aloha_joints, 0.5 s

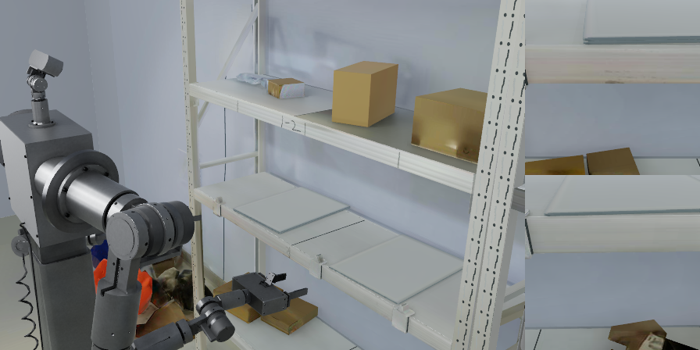R joints 78 -89 -69 -110 12 15 -14, 560 -419 54, 99 0 -10, 0 -100 0, 96. L joints 89 96 -56 -87 86 53 -76, 559 223 53, 99 0 -11, 0 -100 0, 96. Torso joints 68. Base. Camera -382 -1621 961, 53 77 -34, 82 -57 0
[1.549, 1.678, -0.980, -1.522, 1.493, 0.918, -1.326, 1.00, 1.360, -1.558, -1.199, -1.922, 0.216, 0.265, -0.251, 1.00, 0.068, 0.000, 0.000, 0.000]

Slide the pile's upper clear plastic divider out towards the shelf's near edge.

[1.549, 1.678, -0.980, -1.522, 1.492, 0.918, -1.325, 1.00, 1.361, -1.558, -1.198, -1.922, 0.216, 0.265, -0.251, 1.00, 0.068, 0.015, 0.021, 0.004]
